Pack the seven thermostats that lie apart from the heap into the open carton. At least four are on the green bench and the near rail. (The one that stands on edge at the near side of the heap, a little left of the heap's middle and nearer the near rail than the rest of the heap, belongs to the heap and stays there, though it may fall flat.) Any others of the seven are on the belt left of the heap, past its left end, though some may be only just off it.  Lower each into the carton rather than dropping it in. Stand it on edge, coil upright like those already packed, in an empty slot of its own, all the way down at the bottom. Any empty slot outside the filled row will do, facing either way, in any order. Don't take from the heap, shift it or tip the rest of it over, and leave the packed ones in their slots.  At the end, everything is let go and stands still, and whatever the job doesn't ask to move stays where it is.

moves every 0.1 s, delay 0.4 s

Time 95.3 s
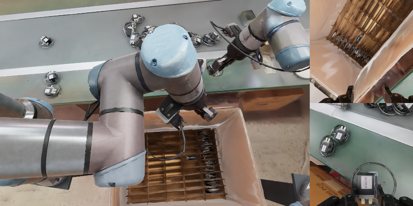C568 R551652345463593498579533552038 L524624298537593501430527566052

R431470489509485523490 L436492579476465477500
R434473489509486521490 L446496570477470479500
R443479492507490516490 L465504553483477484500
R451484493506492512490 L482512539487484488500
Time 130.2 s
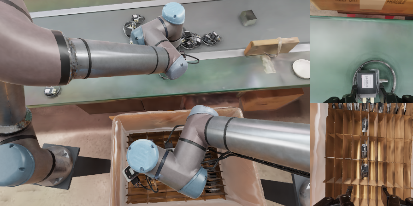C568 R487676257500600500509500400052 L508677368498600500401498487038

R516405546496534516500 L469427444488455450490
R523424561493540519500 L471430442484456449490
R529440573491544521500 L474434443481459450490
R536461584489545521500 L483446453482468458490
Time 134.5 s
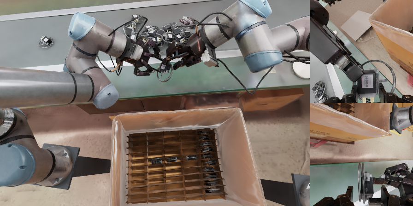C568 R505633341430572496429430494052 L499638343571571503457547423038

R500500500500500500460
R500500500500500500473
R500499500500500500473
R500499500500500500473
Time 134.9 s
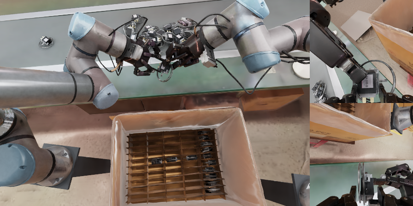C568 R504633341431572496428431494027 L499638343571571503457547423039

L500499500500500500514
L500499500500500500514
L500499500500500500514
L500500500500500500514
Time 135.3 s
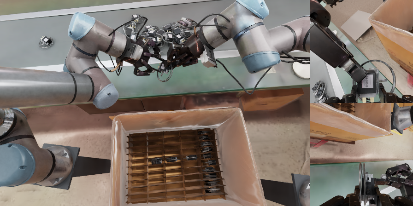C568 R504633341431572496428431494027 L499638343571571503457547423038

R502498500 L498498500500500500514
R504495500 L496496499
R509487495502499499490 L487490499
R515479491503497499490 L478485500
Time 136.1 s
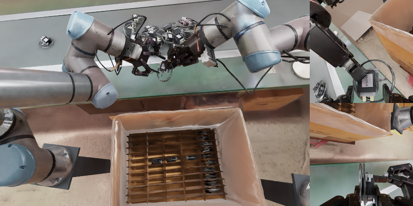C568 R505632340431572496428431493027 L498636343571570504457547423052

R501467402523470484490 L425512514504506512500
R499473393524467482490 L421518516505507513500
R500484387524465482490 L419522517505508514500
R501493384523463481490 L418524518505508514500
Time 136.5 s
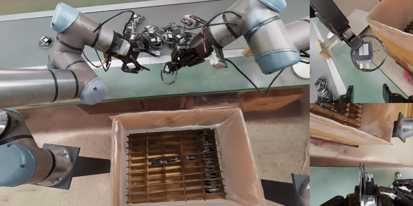C568 R508624331435576496426436480027 L488632344568573504454547425052

R502501382521462481490 L418525518504508514500
R502506381520461481490 L418525518504508514500
R503510381518460481490 L417525518504509514500
R503512382517460481490 L418524518504509514500
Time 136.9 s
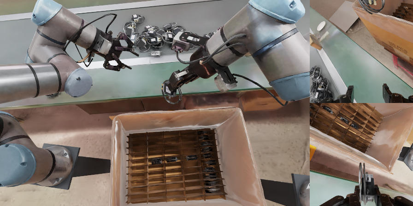C568 R507618307448585497427454450027 L469636348561579503445545430052

R504521390515459481490 L418524518504509514500
R504530397513458481490 L418524518503509514500
R504550416511458481490 L418524518503509514500
R504568431509458480490 L418525519503509515500
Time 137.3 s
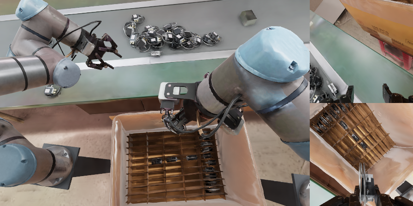C568 R507619274466594498445478419027 L447643353550587503434540436052

R505587449507460481490 L417525519502510515500
R505601463505462482490 L417525519502510515500
R504610475504469486490 L417525518502510514500
R504615483502476489490 L417525518501510514500
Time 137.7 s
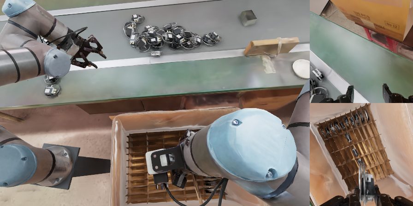C568 R507626253480598498470492405027 L430647358541591502426535442052

R504615489501484493490 L418525518501510514500
R503614493501491496490 L418525518501510514500
R503605496500495498490 L418525518501510514500
R503597497 L417524518500510514500
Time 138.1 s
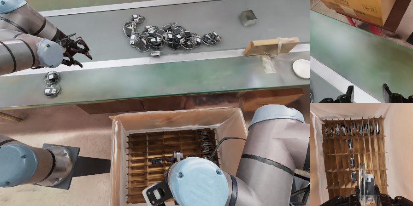C568 R507652243496600499503500400027 L408654363528596502417525450052

R503580498 L418524518500510514500
R503566499 L418524518500510514500
R502548499 L426522516500509513500
R502533499 L433520514499508512500
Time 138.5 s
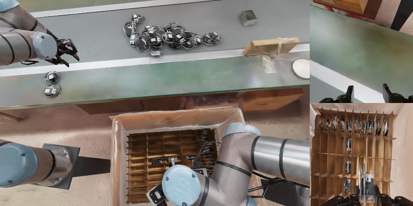C568 R508678241499600500511500401027 L388660368517599501411516458052

R502520499 L449516511499506509500
R502511499 L463512508499504507500
R501506499 L477508505500503504500
R501503500 L486505503
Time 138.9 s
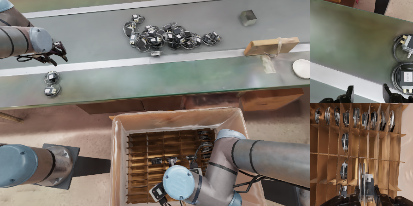C568 R508692241499600500512500401027 L372664372507600500407507464052

L493503501
L496502501
L498502500
L499501500
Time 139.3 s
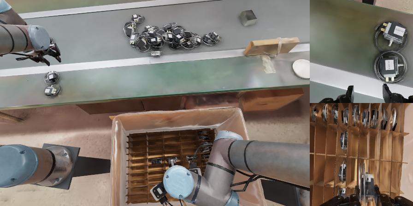C568 R508696241499600500512500401027 L362667374501600500405501468052

hold
hold
hold
R500503500 L498502498
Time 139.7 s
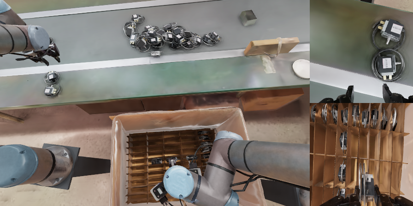C568 R508696241500600500512500401027 L360668375500600500405500469052

R499506501501501499490 L496503496
R499509501 L494504494499499500500
R499513501 L493504492
R498514501 L493505491
R499514500 L492505491
R498513502 L492505491
R498511503 L492505491500499500500
R498510505 L492504491
R498509507 L492504491
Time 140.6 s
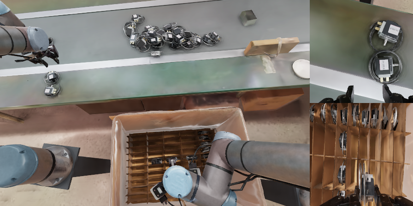C568 R508699241501600500511500401027 L358669373500600499405500468052

R499508506 L492504492
R499508504 L492504492500499500500
R499509503 L493505492
R499510502 L493505492
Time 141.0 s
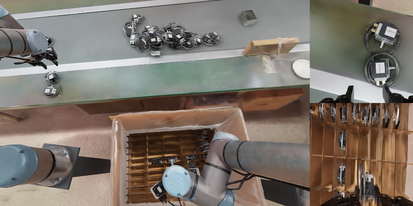C568 R508702242501600500511500401027 L356670371500600499405500468052

R499512501 L494506493
R499514501 L494507493
R499515501 L494508493500499500500
R499516501 L494508493
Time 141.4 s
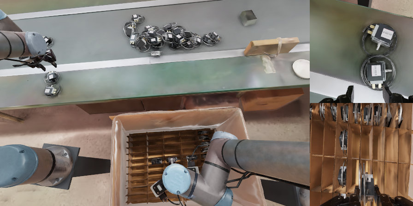C568 R508704243501600500511500401027 L355672369500600499406500467052

R499516501 L494508493
R499516501 L494508493
R499517501 L494509494
R499517501 L495510494
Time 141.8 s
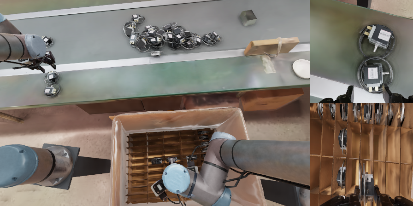C568 R508707243501600500511500401027 L353673367500600499406500467052

R499517501 L496511495
R499517501 L497511496
R499517500 L497512497
R499517500 L498512497
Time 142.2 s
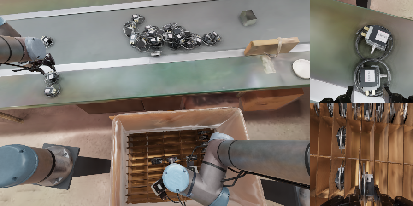C568 R508711243501600500511500401027 L352675366500600499406500466052

R499513500 L498509498
R499509500 L499506498
R499505500 L500503499
R499503500 L500502499
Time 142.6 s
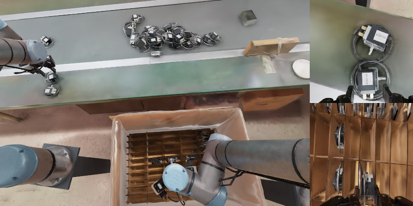C568 R508714243501600500511500401027 L351678365500600499406500466052

hold
hold
hold
hold
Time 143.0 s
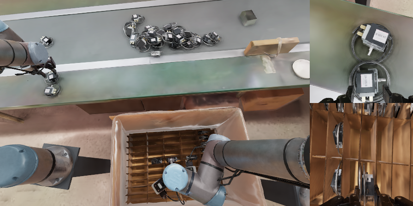C568 R508717243501600500511500401027 L350679365500600499406500466052

hold
R500499501500500501514 L501500500
R500498501500500501509 L501501500500500498500
R500499501500500501509 L502502500
R500499500500500500509 L502502500500500497500
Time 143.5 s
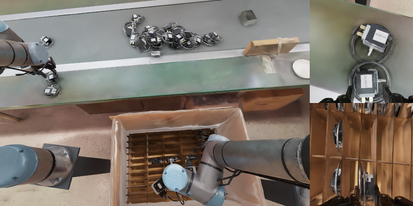C568 R508717243500600500511500401027 L350680365500600499406500466052

R500499500500500500508 L501502500
hold
R501496499 L500500501501500499460
R501493499 L500499501501500500460
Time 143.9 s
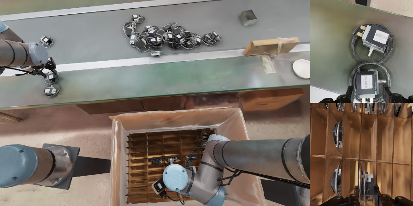C568 R508717243500600501511501401037 L351680364501600499406501466052

R501478499 L500499501501500500460
R501465500
R500444500500500500516 L500500500500500500460
R500429500500500500516 L500500500500500500461
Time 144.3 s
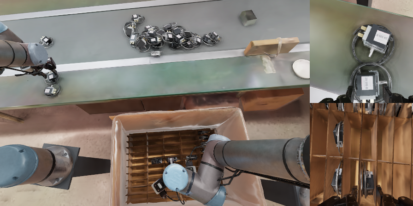C568 R508717243500600500511501401036 L351680364503600499406502466052

R500416500500500500516 L500497500500500500461
R501408499499500500516 L500494500500500500461
R501404499499500500505 L501482500
R501402500 L501471500
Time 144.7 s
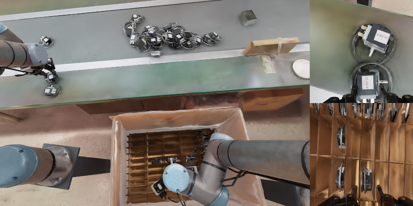C568 R508707243500600500511500401036 L351680365503600500406502466039

R500400500 L511460499500499499490
R500400500 L520452498500498497490
R500400502500502501500 L541454495500495494490
R500401504500504502500 L558458492500493491490
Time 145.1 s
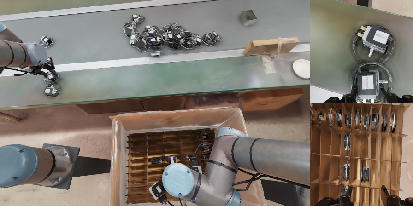C568 R508685243500600500511500401052 L351678364503600500406503466039

R499403512500510505500 L576465489500491488490
R498405519499516507500 L589471486499490486490
R498411531498524511500 L597476484499490485490
R497416541497530514500 L601478484498489485490
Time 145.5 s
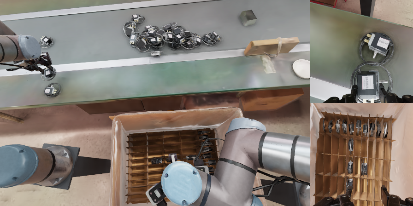C568 R508664243500600500510500401052 L356668364505600500407505464039

R498431555495535516500 L603479483498489484490
R499443566493538518500 L604479483498489484490
R501461577491539519500 L605479483497489484490
R502475586490540519500 L605479483497489484490
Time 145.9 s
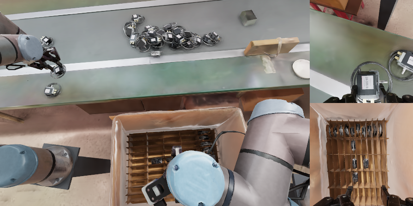C568 R507641247494600499498499400052 L376661361516599501411515457039

R504486593488540519500 L605479483497490484490
R505493596487539519500 L605480483496490484490
R506496599485539519500 L605480483496490484490
R506499600483538518500 L605479483496490483490
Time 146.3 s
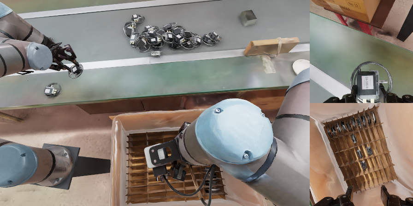C568 R507626262479598498469492405052 L401656357529596501418525449039

R508499600481537518500 L605479482495490483490
R509498600480536518500 L605479482495490483490
R513494600478536518500 L605480482494490484490
R516491599477535518500 L605480482494490484490
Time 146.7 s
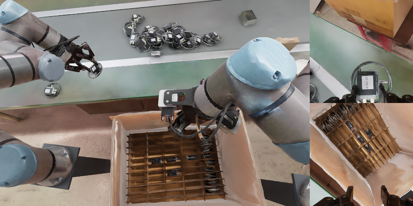C568 R508624285463593498442475422052 L426651354541591502427534441039

R519489596476534518500 L605480482494491484490
R521488594475532518500 L605480482494491484490
R516493582477528516500 L602480484494492484490
R510498571480523514500 L599482485494493485490
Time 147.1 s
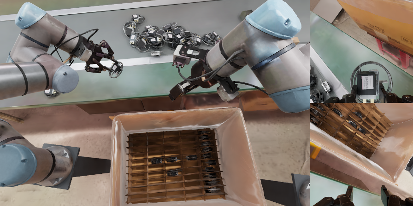C568 R510623309448586497428454448052 L451645350553585503438542434039

R500507551485517510500 L586486488495494488490
R492513536489511507500 L574489491496495491490
R489514521493507504500 L554494494497497494490
R489513512496504502500 L538496496498498496490
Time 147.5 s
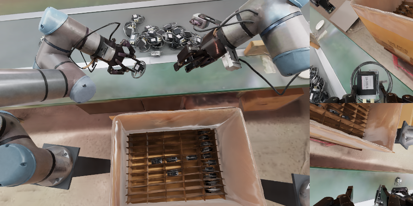C568 R515620330435576496426436479052 L476641346564577504449546427039

R492509506 L523499498
R494506503 L513500499
R497503502 L507500500
R498502501 L504500500
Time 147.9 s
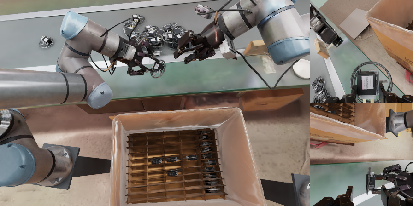C568 R514622340430571496429430495052 L494638343570571504456547424039

R499502501 L503500500
R499501501
hold
hold
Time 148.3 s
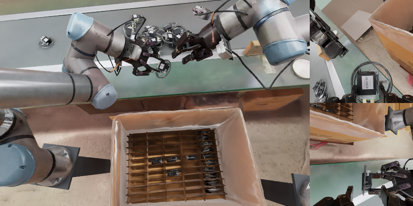C568 R513624341429571497429429496052 L498637343571570504457547423039

hold
hold
hold
hold
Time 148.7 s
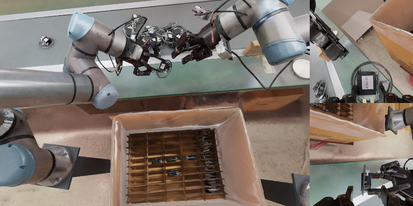C568 R512624342429571497429429497052 L499637343571570504457547423039

R498502500
R495505499
R489511499501499500500
R483517499
R478521499502498499500
R475524499
R477521500
R481518500
R487512500
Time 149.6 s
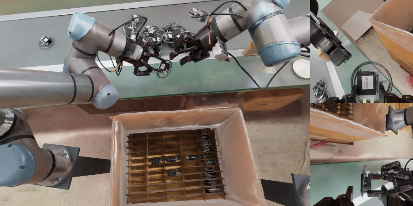C568 R510627341429571496429429496052 L499637343571570504457547423039

R493507500
R496504500500500500460
R499502500500500500460
R499501500500500500460
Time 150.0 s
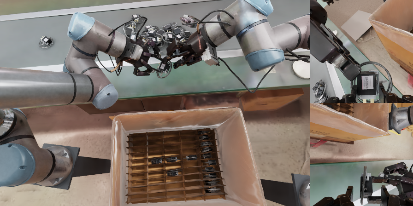C568 R505632341430571496429430494052 L499637343571570504457547423039

hold
R500500500500500500460
R500500500500500500475
R500499500500499500476
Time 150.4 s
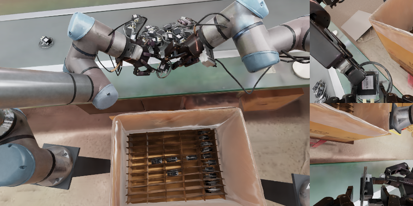C568 R503633341430571496429430494046 L499637343571570504457547423039

R500499500500499500476
R500499500500499500476 L500500500500500500514
L500500500500500500513
L500500500500500500513
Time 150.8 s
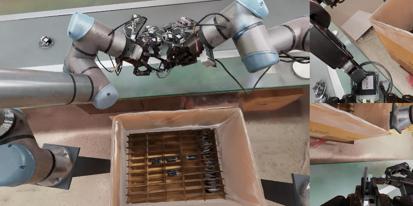C568 R503633341430571496429430494024 L499637343571570504457547423039

L500500500500500500513
R502497500 L498498500500500500513
R504496500 L496496499
R510488495502499499490 L486490499501501501500
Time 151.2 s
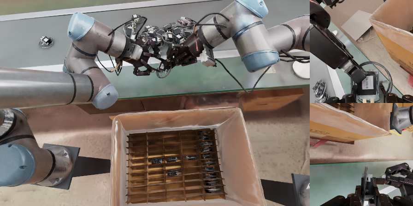C568 R503633341430571496429430494024 L499637343571570504457547423039

R515479490504497498490 L477484499502502501500
R518470470509491494490 L462484498507507504500
R518464453514486491490 L449485498511512506500
R514461430519478487490 L436496498518520510500
